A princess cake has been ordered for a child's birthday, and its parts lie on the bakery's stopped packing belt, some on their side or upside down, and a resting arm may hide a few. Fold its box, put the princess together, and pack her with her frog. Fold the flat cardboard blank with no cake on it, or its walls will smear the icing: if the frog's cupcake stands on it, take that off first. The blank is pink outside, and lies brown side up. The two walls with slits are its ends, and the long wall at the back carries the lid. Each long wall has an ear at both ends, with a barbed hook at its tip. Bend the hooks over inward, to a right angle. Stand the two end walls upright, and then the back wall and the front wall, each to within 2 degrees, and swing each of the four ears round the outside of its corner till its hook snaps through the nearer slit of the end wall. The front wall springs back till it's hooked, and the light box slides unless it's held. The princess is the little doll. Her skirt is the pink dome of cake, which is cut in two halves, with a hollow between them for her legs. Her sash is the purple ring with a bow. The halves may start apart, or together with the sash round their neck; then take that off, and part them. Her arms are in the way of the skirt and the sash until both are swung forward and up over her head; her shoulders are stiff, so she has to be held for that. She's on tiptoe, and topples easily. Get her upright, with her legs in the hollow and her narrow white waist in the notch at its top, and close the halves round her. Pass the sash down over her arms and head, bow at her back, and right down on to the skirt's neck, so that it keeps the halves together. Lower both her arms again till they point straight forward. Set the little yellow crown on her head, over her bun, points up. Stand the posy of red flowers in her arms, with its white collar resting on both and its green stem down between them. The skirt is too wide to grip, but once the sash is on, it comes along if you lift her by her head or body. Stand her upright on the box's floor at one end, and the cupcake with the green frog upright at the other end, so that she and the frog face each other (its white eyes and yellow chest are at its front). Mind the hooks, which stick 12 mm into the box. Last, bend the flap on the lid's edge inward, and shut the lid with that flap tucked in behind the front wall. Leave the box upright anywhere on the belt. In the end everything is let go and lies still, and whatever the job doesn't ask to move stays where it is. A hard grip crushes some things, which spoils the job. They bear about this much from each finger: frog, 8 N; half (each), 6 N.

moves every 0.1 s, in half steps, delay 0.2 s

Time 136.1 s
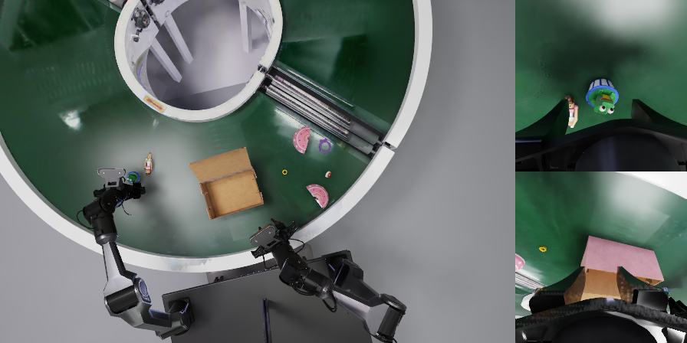C587 R509763221472587540418501442041 L390780253493593537400494496065

hold
hold
hold
L498504513
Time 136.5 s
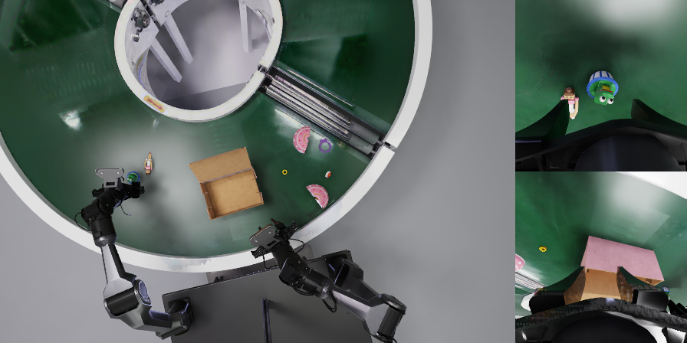C587 R509763221472587540418501442041 L390778254493592540400494496065

L495504525
L495508534
L498516534
L501538520495498497500
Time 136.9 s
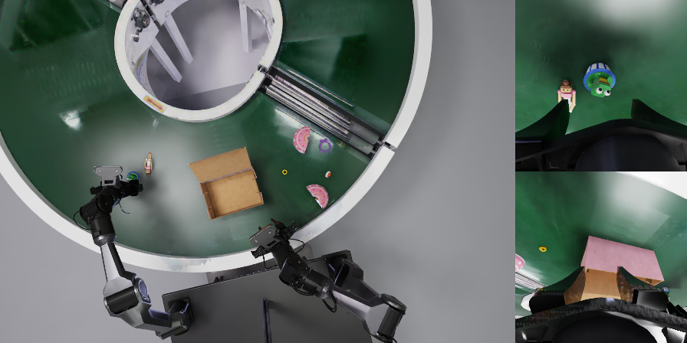C587 R509763221472587540418501442041 L388776257492590542400494496065

L502552509495498497500
L504546502
L506546500
L506544500
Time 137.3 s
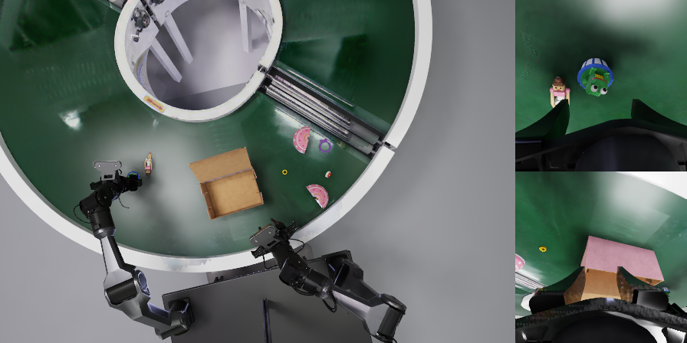C587 R509763221472587540418501442041 L387780260493591541400494495065

L506542500
L507540499
L507532499
L507528499
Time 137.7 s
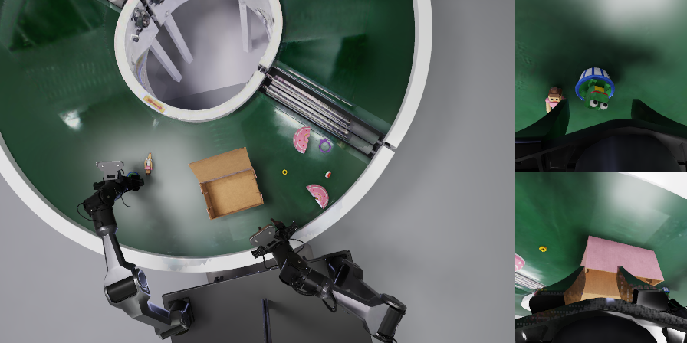C587 R509763221472587540418501442041 L387785260493591541400495494065

L507528499
L507532499
L507534499
L507528499
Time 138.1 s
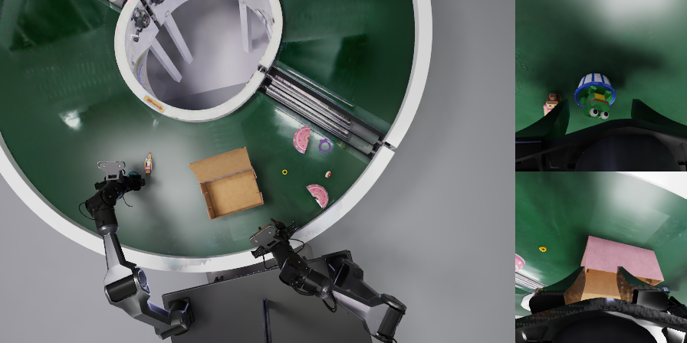C587 R509763221472587540418501442041 L387788260493591541400494494065

L507520499
L509514498
L509514498
L509514498
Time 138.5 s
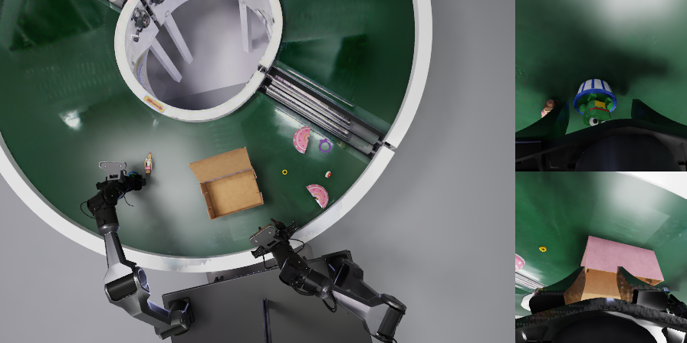C587 R509763221472587540418501442041 L387790260493591541400495494065

L509512498
L507510499
L507508499
L504506499
hold
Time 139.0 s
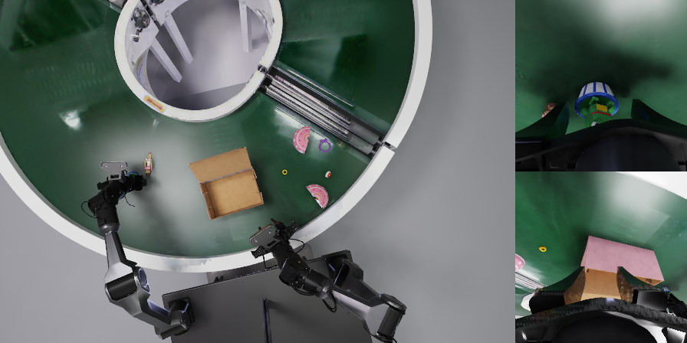C587 R509763221472587540418501442041 L387791260493591540400495495065

hold
hold
hold
L500500500500500500479
L500500500500500500479
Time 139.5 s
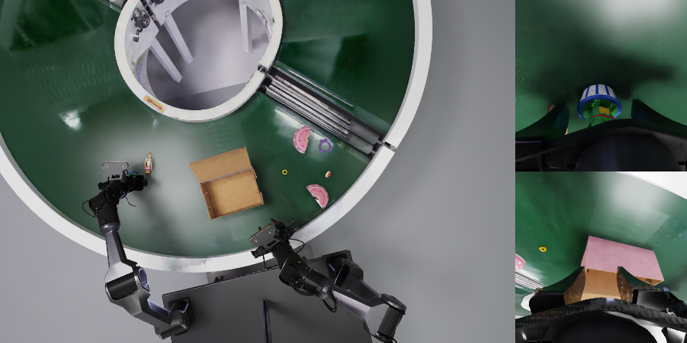C587 R509763221472587540418501442041 L388792260493592540400495495065

L500500500500500500489
hold
hold
hold
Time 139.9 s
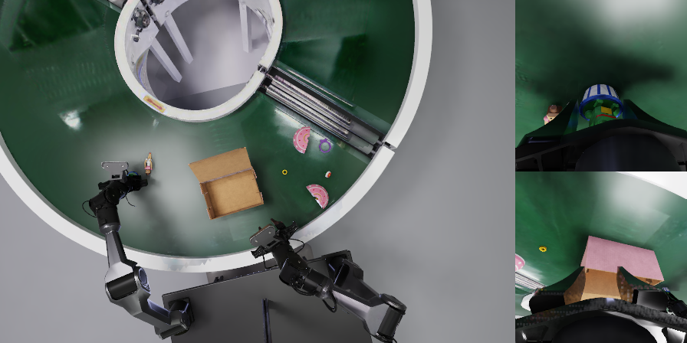C587 R509763221472587540418501442041 L388792260493592540400495495046

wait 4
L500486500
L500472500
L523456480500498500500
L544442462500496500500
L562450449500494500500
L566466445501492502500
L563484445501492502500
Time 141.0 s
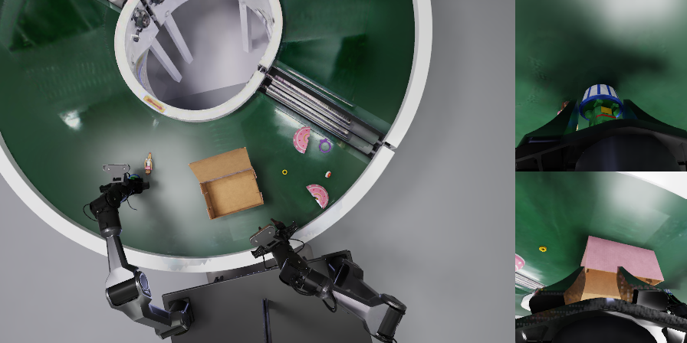C587 R509763221472587540418501442041 L392787256494592539400496494046

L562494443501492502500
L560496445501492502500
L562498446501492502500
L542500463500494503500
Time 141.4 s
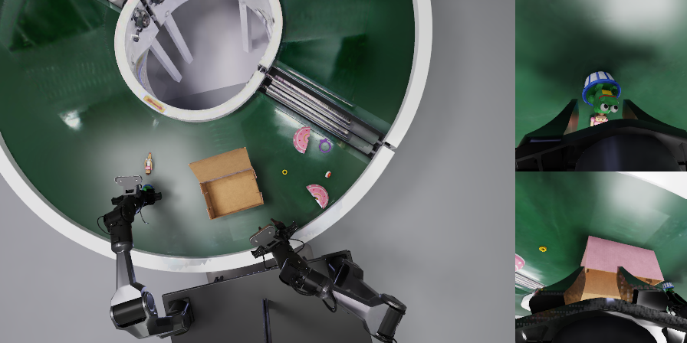C587 R509763221472587540418501442041 L404784247493592538400496491045

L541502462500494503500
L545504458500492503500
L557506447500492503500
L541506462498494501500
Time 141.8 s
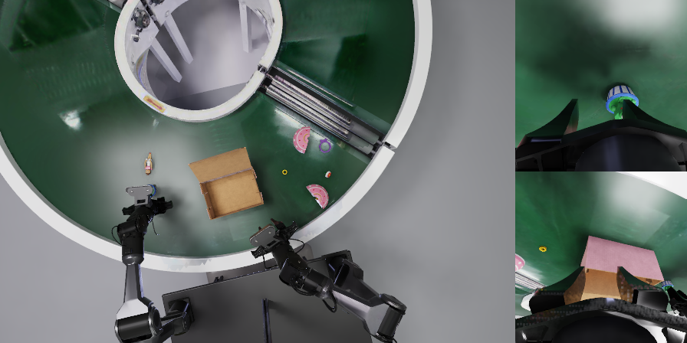C587 R509763221472587540418501442041 L413783239491592539401496488045

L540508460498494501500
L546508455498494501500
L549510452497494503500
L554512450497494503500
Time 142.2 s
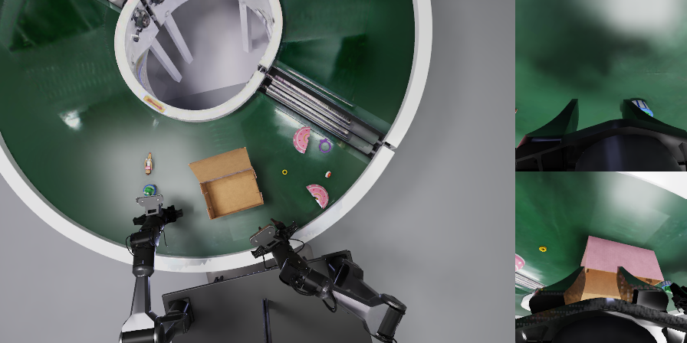C587 R509763221472587540418501442041 L422782232491592539401497484045

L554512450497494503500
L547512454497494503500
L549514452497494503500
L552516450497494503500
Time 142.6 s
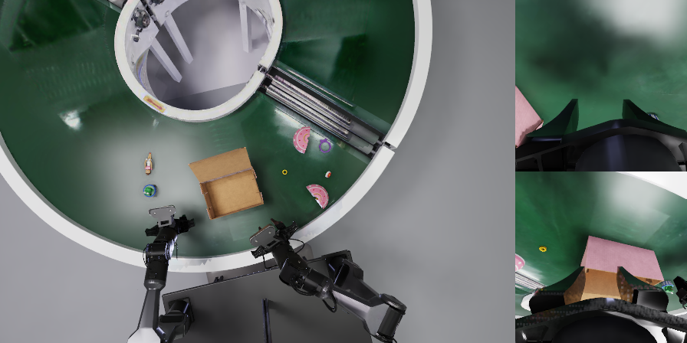C587 R509763221472587540418501442041 L432782223490592539402497481045

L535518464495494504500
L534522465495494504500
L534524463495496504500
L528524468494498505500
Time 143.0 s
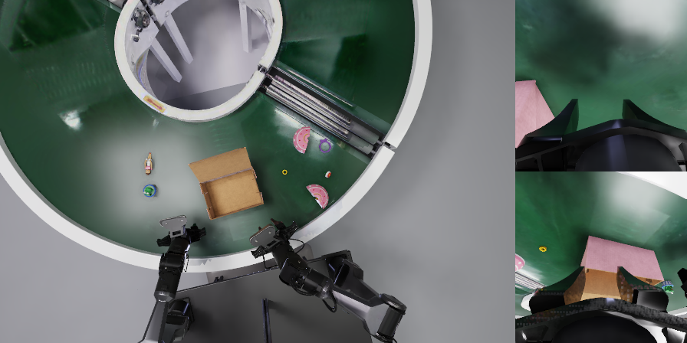C587 R509763221472587540418501442041 L441782216489591539402498478045

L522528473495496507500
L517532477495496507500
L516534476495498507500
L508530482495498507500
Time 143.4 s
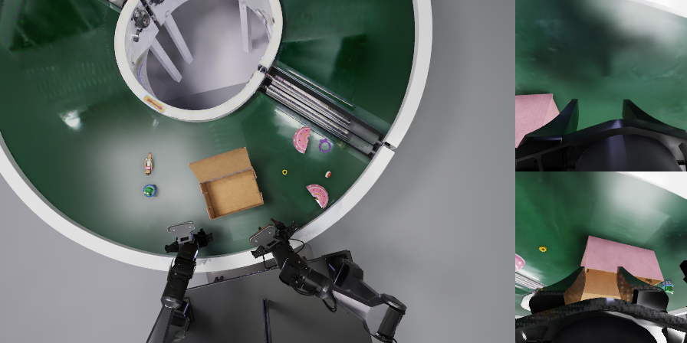C587 R509763221472587540418501442041 L447784211489592539403498476045

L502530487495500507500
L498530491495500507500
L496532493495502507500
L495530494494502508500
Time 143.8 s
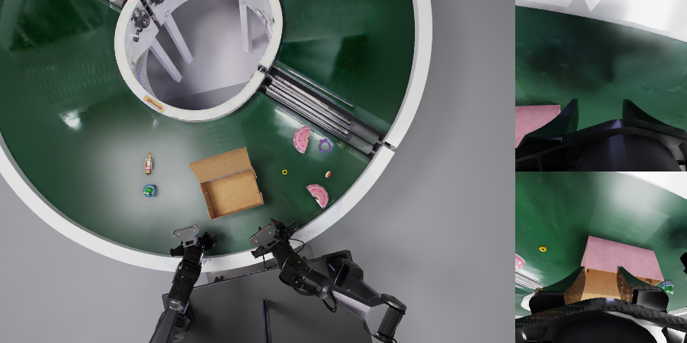C587 R509763221472587540418501442041 L450786208488591539403499474045

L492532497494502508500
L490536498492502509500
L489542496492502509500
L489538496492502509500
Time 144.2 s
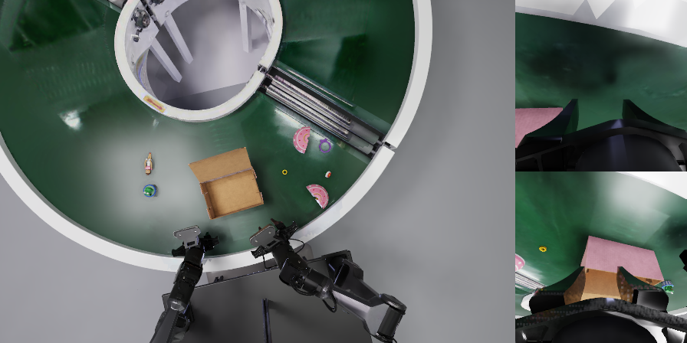C587 R509763221472587540418501442041 L451787208489591540404500474045

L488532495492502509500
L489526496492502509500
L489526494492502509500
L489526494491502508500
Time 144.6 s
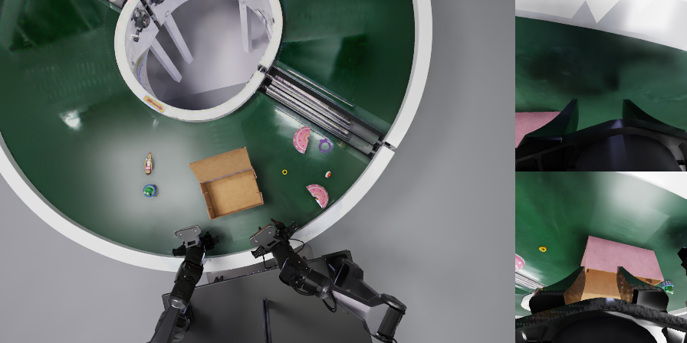C587 R509763221472587540418501442041 L451789208489591540404500474045

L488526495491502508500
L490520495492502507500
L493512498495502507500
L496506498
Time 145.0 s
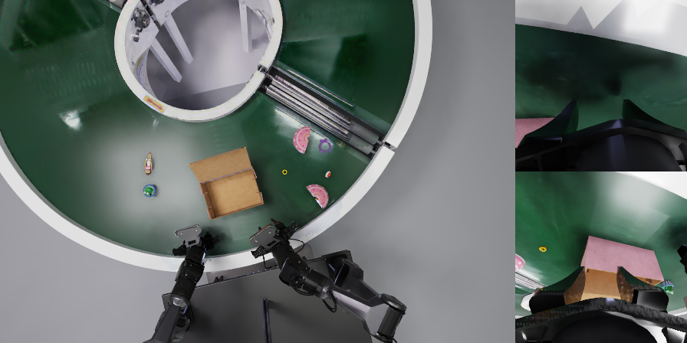C587 R509763221472587540418501442041 L451791208487592538403497474045

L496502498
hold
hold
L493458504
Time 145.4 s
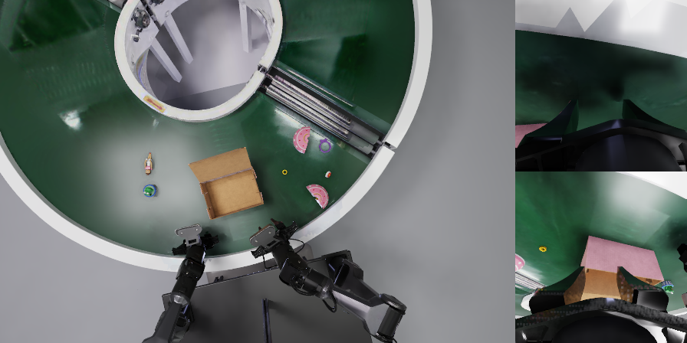C587 R509763221472587540418501442041 L450792208485592537403495475045

L487418509497500500500
L462398533
L440398553497504497500
L428432560497504497500
L428458560497506497500
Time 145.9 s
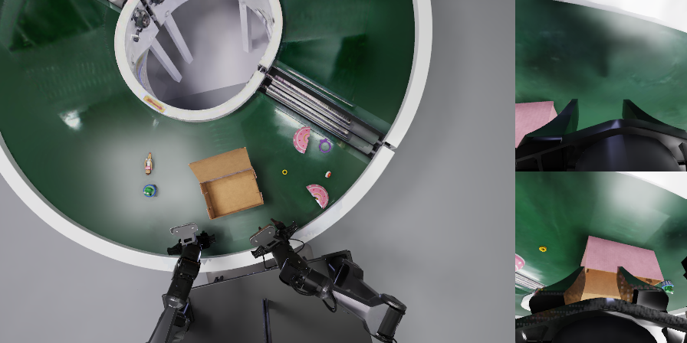C587 R509763221472587540418501442041 L446782211485592535403494475045

L434482558496504498500
L453490544
L453490544500502497508
L447490549500502497508
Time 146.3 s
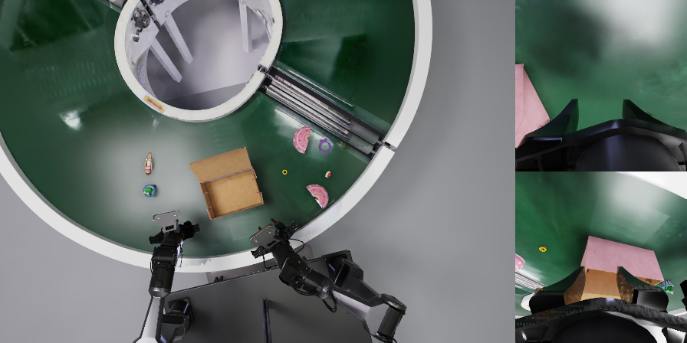C587 R509763221472587540418501442041 L435776220486594532403493477045

L438488560500502497505
L453486546
L453484546503504497505
L448484550503502497505
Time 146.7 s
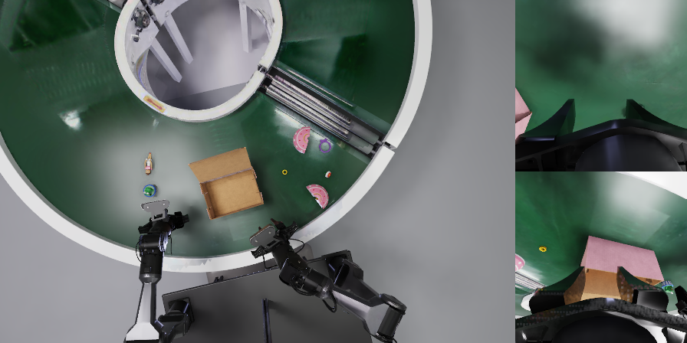C587 R509763221472587540418501442041 L426776228486594530403493479052

L438482560
L454482545
L457482542503502497505
L460482540503502497505
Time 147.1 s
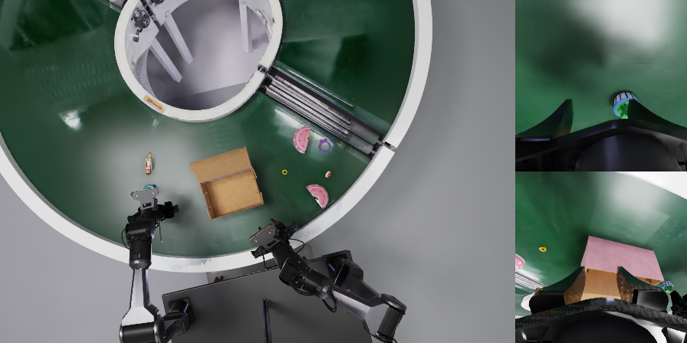C587 R509763221472587540418501442041 L417777235487595528402492480057

L459482541
L468480530506500498500
L475480527507500496500
L479480524507500496500
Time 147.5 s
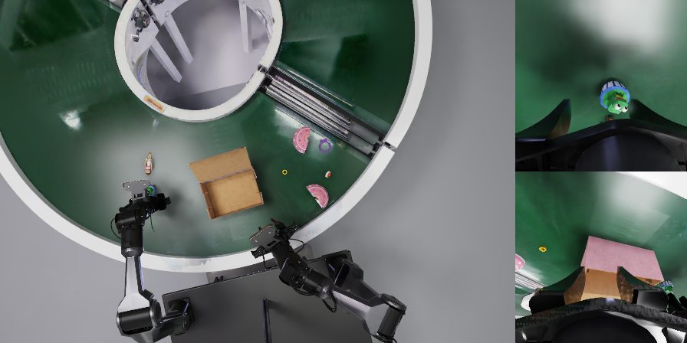C587 R509763221472587540418501442041 L410778241487596526402492481061

L481480524507500496500
L483478520509500498500
L486476517509500498500
L491474514509500498500
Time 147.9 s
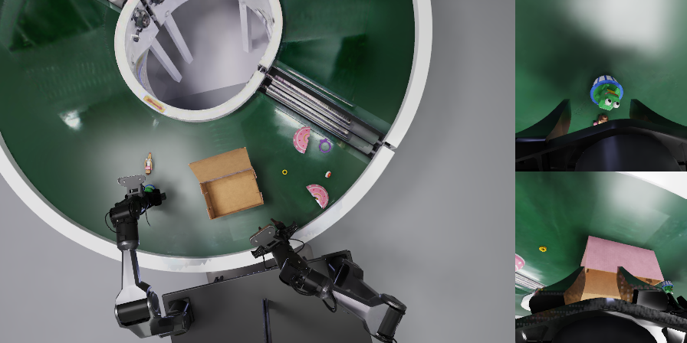C587 R509763221472587540418501442041 L406780244488596526402493482061

L492472515509500498500
L492474515509500498500
L490474516509500498500
L492472512509500498500
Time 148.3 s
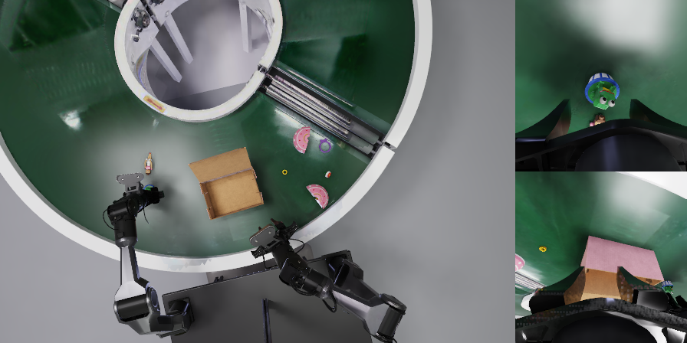C587 R509763221472587540418501442041 L405781246488596525402493482061

L497468508509498498500
L499466508509498498500
L501466507509498498500
L501466507510498496500
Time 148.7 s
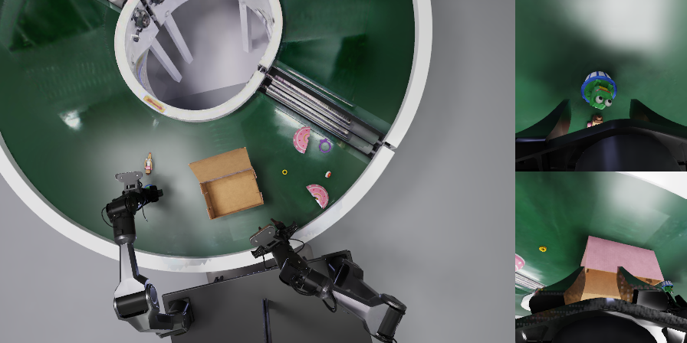C587 R509763221472587540418501442041 L403782247488596525402493483061

L502466506511498498500
L500468506510500499500
L500474506508500501500
L500486503
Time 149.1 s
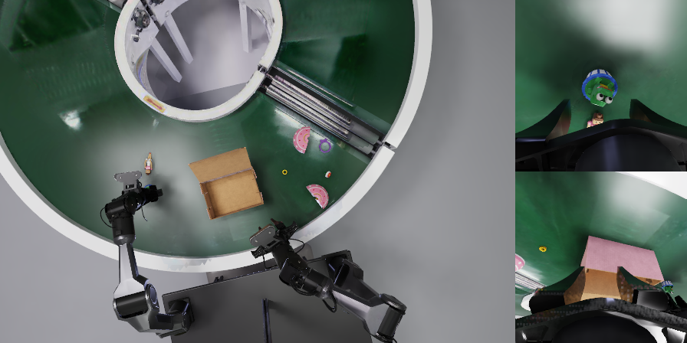C587 R509763221472587540418501442041 L404781247489596526402494482061

L500492503
L500496503
hold
hold
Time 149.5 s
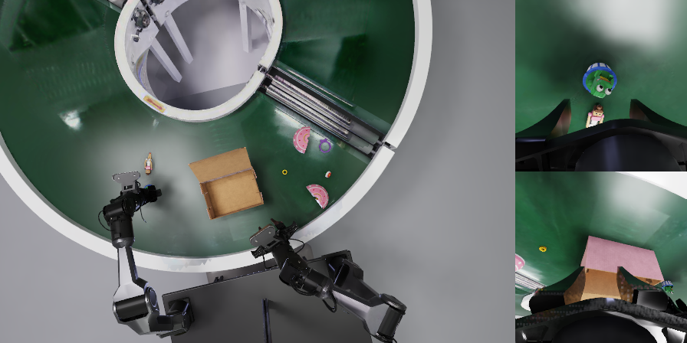C587 R509763221472587540418501442041 L404778248489595528402494482061

hold
hold
hold
hold
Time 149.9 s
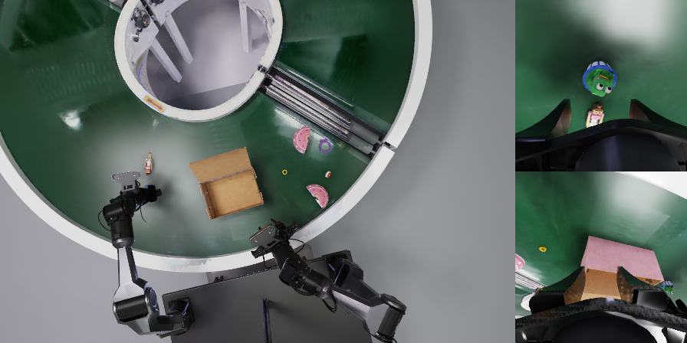C587 R509763221472587540418501442041 L404778248489595529402494482061

L500522500
L498540501
L498538501
L498540501
L498542501
L500546500
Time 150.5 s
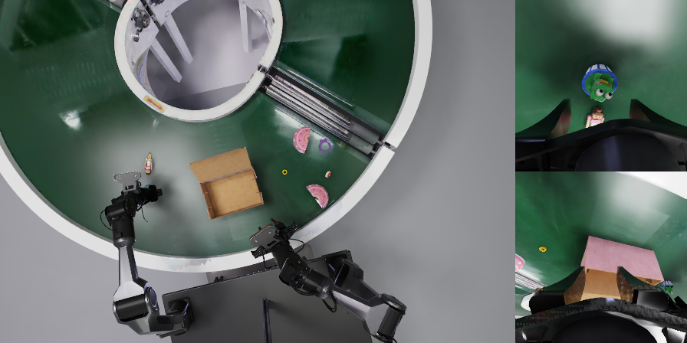C587 R509763221472587540418501442041 L403781248489595530402494482061

L500542500
L500536500
L500532500
L499530498
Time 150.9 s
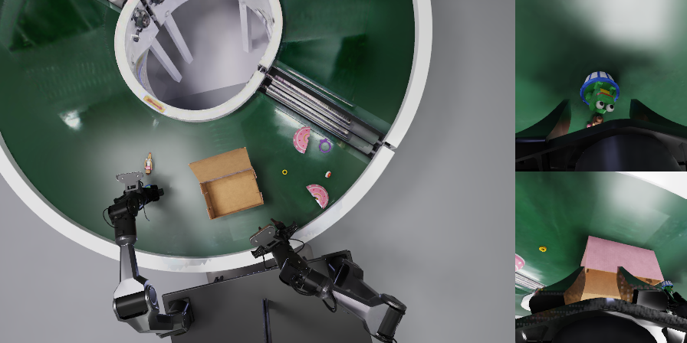C587 R509763221472587540418501442041 L403786248489595530402494482061

L500530497
L500532497
L502528499
L502522499
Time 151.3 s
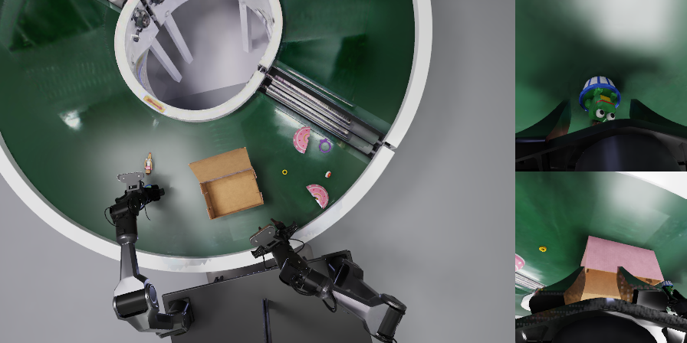C587 R509763221472587540418501442041 L403789248489595530402494482061

L502516499
L500514497
L500514497
L500514497
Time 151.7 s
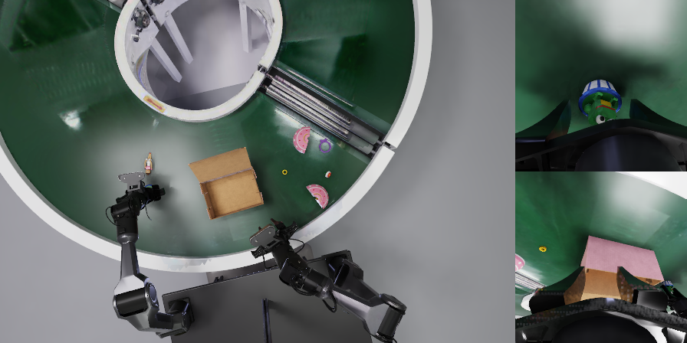C587 R509763221472587540418501442041 L403790248489595530402494482061

L500510497
L502506499
hold
hold
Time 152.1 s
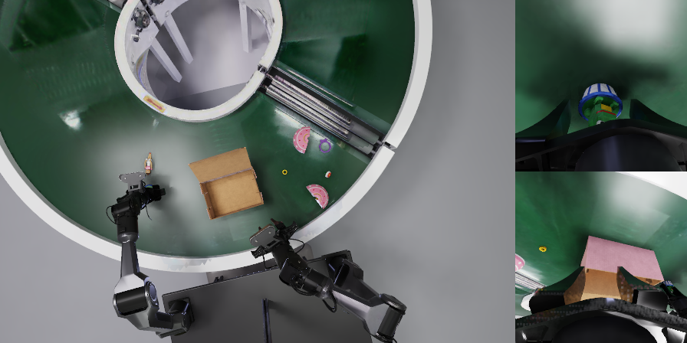C587 R509763221472587540418501442041 L403792248489595529402494482061

hold
hold
L500500500500500500482
L500500500500500500482
L500500500500500500490
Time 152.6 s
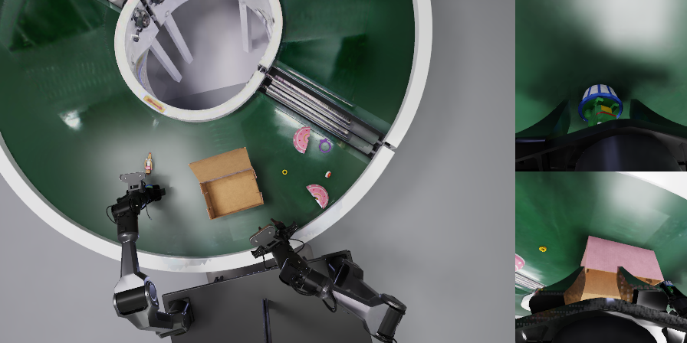C587 R509763221472587540418501442041 L403792248489595529402494482058

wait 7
L500494500
L502486499
L506478492
L512472487
L525472473
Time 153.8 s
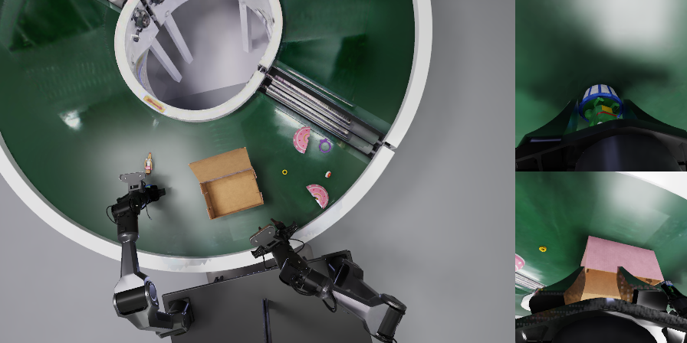C587 R509763221472587540418501442041 L403792248489595529402494482046

L535476461500498500500
L548484448499496498500
L556488443
L559492440501496502500
